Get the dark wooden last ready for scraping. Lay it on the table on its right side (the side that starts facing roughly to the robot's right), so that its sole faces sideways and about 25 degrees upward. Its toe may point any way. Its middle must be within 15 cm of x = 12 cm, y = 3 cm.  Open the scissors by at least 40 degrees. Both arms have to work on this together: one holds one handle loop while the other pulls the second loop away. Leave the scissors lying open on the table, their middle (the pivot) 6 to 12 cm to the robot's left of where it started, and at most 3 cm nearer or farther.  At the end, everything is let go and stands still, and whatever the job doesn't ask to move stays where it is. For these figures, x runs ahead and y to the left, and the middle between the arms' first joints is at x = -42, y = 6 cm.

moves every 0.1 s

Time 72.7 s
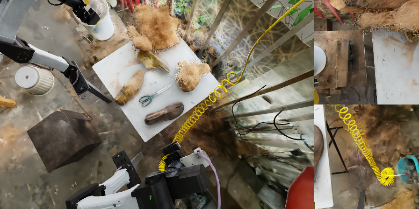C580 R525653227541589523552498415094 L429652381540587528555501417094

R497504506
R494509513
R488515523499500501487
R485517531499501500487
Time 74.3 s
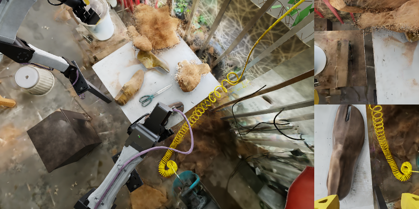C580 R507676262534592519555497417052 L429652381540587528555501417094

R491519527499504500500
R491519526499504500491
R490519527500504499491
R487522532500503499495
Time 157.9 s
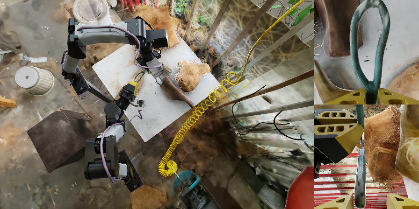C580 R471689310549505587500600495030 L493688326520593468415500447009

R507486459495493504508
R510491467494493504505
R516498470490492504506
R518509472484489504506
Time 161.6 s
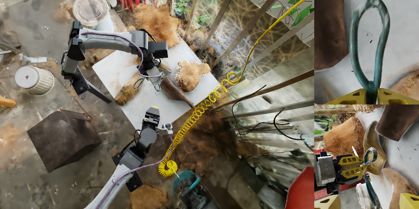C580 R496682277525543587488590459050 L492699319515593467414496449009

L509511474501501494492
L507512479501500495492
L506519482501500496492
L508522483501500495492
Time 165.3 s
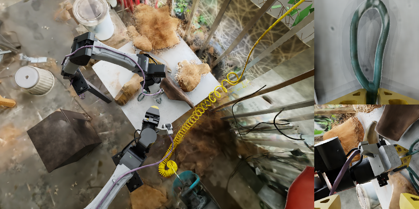C580 R496682278525543587488590458050 L494725310519593468413500450009

L497508507
L496507506
L497505509
L498503511
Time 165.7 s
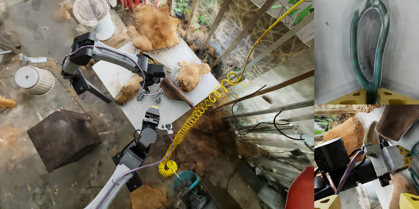C580 R496682278525543587488590459050 L493727310518593468413500450009

L497502512
L497503511
L498503509
L499502506
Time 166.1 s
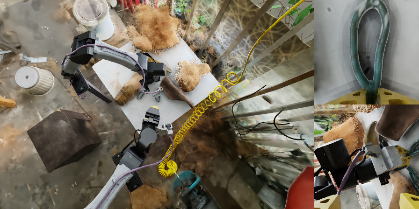C580 R496682278525543587488590459050 L492728313519593468414500450009

L498503504
L497502503
L496502503
L496502503
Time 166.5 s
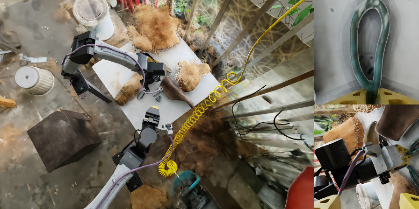C580 R496682278525543587488590459050 L493728313520593468413502450009

L495502503
L495502503
L495501502
L495502502
L495502502
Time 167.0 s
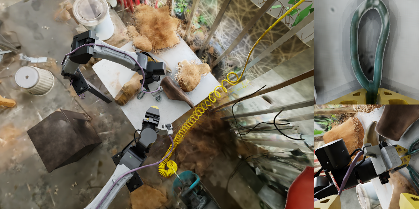C580 R496682278525543587488590459050 L493728314520592467413502451009

L496502502
L497502501
L498501500
L498501500
L498501500
L498501500
L498501500
L498501500
L498501500
L498501500
L498501500
L498501500
L498500500501500501514
L498499500
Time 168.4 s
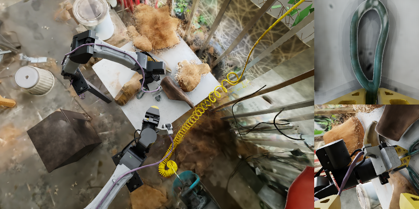C580 R496682278525543587488590459050 L492728314519593467413500451016

L499499500500500500508
L505497500
L506497499
L506497499
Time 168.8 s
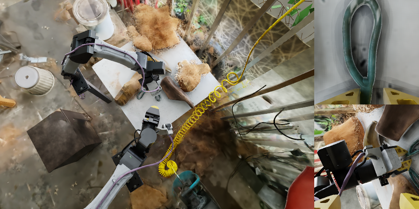C580 R496682278525543587488590459050 L491729314517593467413499450019

L506497499
L506497499
L505497499
L504498499
L504495499
L504493499
L504484499
L504476500
L503461501501500498504
L503447503501500497500
L497435510501500496509
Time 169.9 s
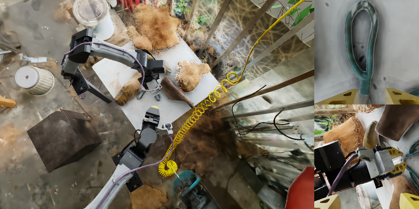C580 R496682278525543587488590459050 L490722314516593467413498450024

L490431517501500496507
L481433526501500497510
L474437532500500499507
L470440533500501499511
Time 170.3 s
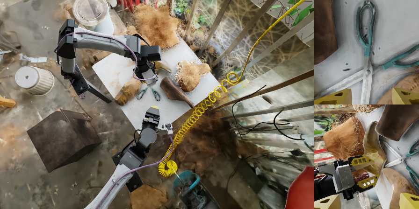C580 R496682278525543587488590459050 L486704322520593468414500448037

L469441531500502500507
L469441528499503499510
L470443525499503499506
L473453518498503499506
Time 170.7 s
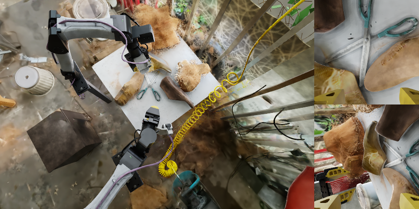C580 R496682278525543587488590459050 L478689333520593470415501447048

L477463511498504500500
L485476503498504500500
L491484499498503499500
L495487498498502498500
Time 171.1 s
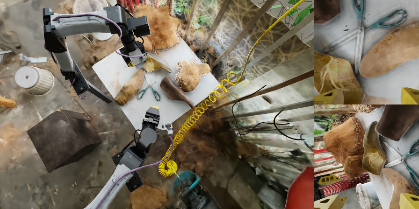C580 R496682278525543587488590459050 L474685335518593469414499449050

L498487498498502497500
L498487498499501497500
L499487499499501497500
L500488499499501497500
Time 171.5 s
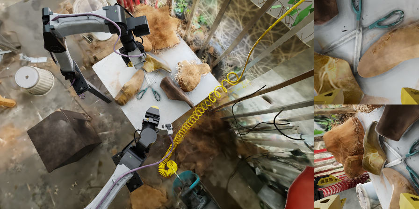C580 R496682278525543587488590459050 L473683335518593468414500450050

L501490500
L500495500
hold
hold
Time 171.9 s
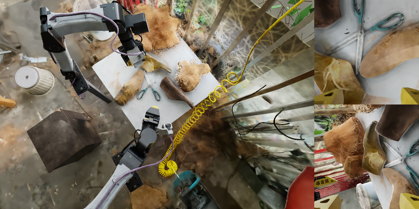C580 R496682278525543587488590459050 L473681335520592467413501450050

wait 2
L504506500502502501496
L507511500504504502500
L514522499509510503486
L520535499513515506488
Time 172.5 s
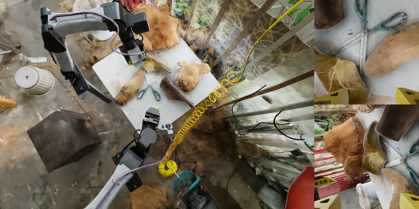C580 R496682278525543587488590459050 L476681335520593469411504454039

L524548499517518509482
L523553501519520510488
L522551503520520509482
L521548505521520508487
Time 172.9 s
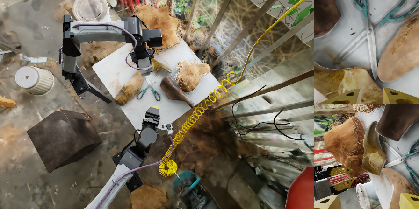C580 R496682278525543587488590459050 L484694334509598481404503473015

L520547505520519508488
L518548505520518508494
L511550507516514508493
L506550508512510507500
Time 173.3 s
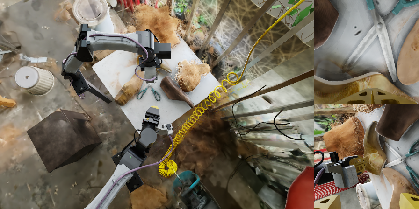C580 R496682278525543587488590459050 L490705333502600494401502489000

L504550509508506505500
L503553507506503504500
L502554506505502503500
L502552506504501503500
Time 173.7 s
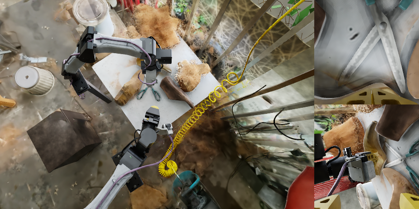C580 R496682278525543587488590459050 L490716334501600497400500493000

L502540505504501502500
L501532506504501502500
L498529507504502503500
L495526510503503503500
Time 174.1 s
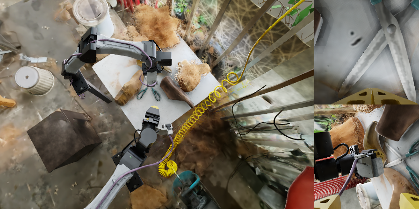C580 R496682278525543587488590459050 L492720334502600497400502495000

L492524513503504504500
L491521515503504504500
L492516514503505503500
L492514513503505503500
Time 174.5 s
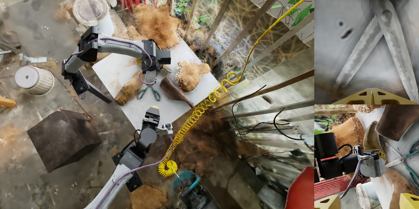C580 R496682278525543587488590459050 L490723337501600497400501499000

L491512512503505503500
L492510512503504502500
L492508514503503502500
L492506516504503502500
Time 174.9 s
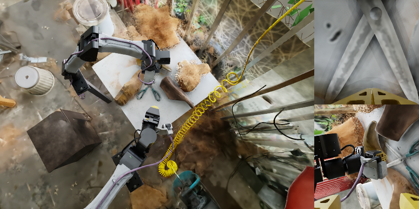C580 R496682278525543587488590459050 L489725338500600496400500504000

L493504515504502502500
L492504514504501502500
L492504514504501502500
L492504512504500502500
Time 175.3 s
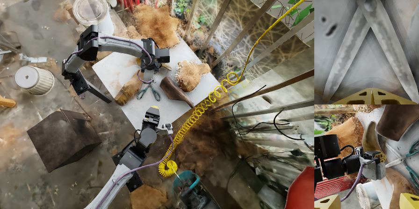C580 R496682278525543587488590459050 L489725339500600496400500506000

L493504512504500502500
L494505511505499502500
L494505510505499502500
L494505510505499502500
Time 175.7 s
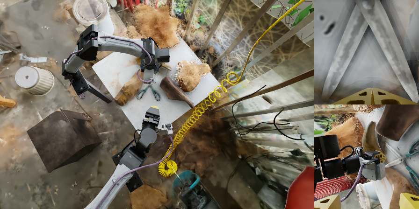C580 R496682278525543587488590459050 L488725340500600496400500507000

L494505510505499502500
L495504509504499502500
L497503508503499501500
L498502506
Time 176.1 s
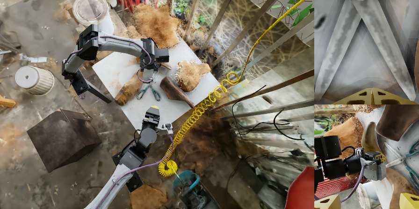C580 R496682278525543587488590459050 L487726341499600499400499507000

L498501504
hold
hold
L501499498
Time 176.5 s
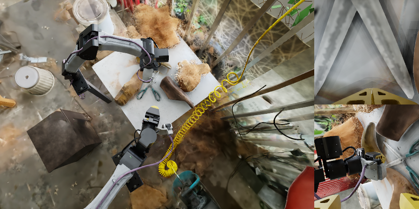C580 R496682278525543587488590459050 L487726343498600500400498506000

L501499498
L501499498
L501499498
L501499498
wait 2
L501497498
L501495496
L502486493500500500514
L502477490500500500506
L501462488
L498452487
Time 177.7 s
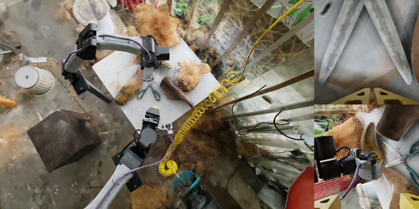C580 R496682278525543587488590459050 L488720343500600501400500505003

L488446487499497501509
L479445487498495502509
L467447489498490504517
L460448491498487504513
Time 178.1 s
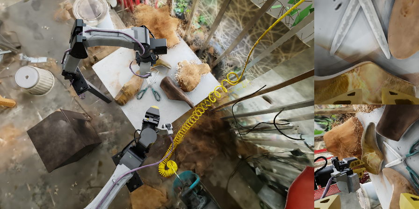C580 R496682278525543587488590459050 L484703342502600501400502499020

L456450492498484504519
L453452493498483504513
L453458493498482505517
L455463493498483506511
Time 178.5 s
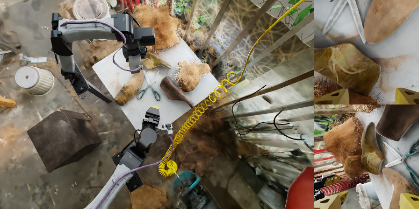C580 R496682278525543587488590459050 L472685341505600502401505484043

L463474494498486507510
L471482495498488507505
L482492496498492506500
L491497497498495504500
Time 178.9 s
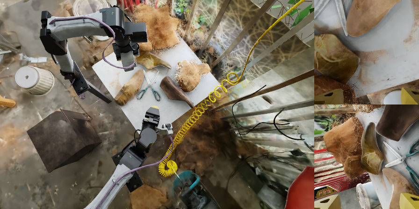C580 R496682278525543587488590459050 L464679341500600501404500474050

L496498497499497502500
L498498497
L499498496
L499498496
